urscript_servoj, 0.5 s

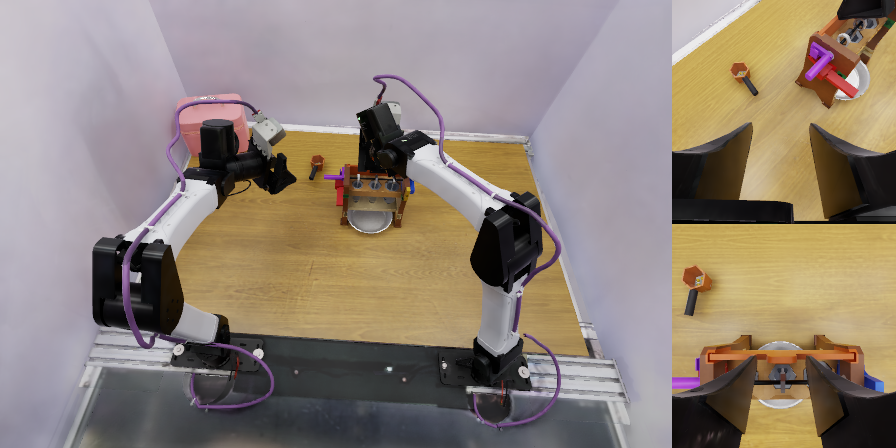R joints 37 114 105 -37 26 24, 452 -43 178, 75 2 -66, 2 -100 0, 51. L joints -4 81 58 -6 40 19, 389 181 203, 63 -68 -38, -73 -68 0, 58. Camera -171 36 843, 54 2 -84, 6 -100 2
servoj([0.6408, 1.9972, 1.8255, -0.6377, 0.4606, 0.4258]) # right
rq_move(104) # right
servoj([-0.0676, 1.4101, 1.0177, -0.1006, 0.6976, 0.3280]) # left
rq_move(83) # left

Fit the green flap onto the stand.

servoj([0.6520, 1.9866, 1.8811, -0.7041, 0.4781, 0.4335]) # right
rq_move(102) # right
rq_move(84) # left
